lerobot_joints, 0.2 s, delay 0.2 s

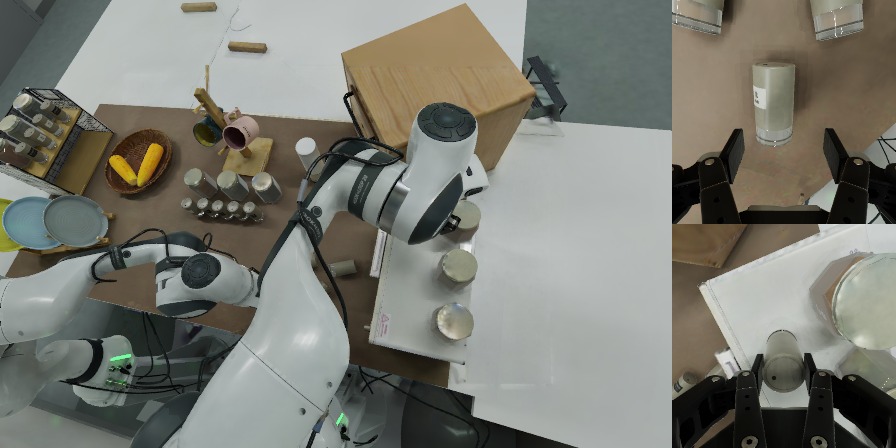R joints 25 -1 -50 -105 -1 102 -1, 501 -591 265, -2 1 -100, -37 -93 0, 40. L joints -58 22 -9 -100 1 124 -12, 294 -210 69, -1 -1 -100, -79 -61 2, 68. Camera 246 -572 936, 31 23 -92, 20 -96 -17
{"right_j1.pos": 25.4, "right_j2.pos": -1.0, "right_j3.pos": -49.9, "right_j4.pos": -105.1, "right_j5.pos": -0.6, "right_j6.pos": 102.1, "right_j7.pos": -1.3, "right_grip.pos": 45, "left_j1.pos": -57.8, "left_j2.pos": 22.2, "left_j3.pos": -8.7, "left_j4.pos": -100.4, "left_j5.pos": 1.2, "left_j6.pos": 124.0, "left_j7.pos": -12.0, "left_grip.pos": 77}

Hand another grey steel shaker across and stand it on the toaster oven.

{"right_j1.pos": 25.4, "right_j2.pos": -0.6, "right_j3.pos": -50.3, "right_j4.pos": -105.2, "right_j5.pos": -0.8, "right_j6.pos": 103.4, "right_j7.pos": -4.4, "right_grip.pos": 0, "left_j1.pos": -57.9, "left_j2.pos": 23.7, "left_j3.pos": -8.5, "left_j4.pos": -98.2, "left_j5.pos": 2.2, "left_j6.pos": 122.5, "left_j7.pos": -11.7, "left_grip.pos": 77}
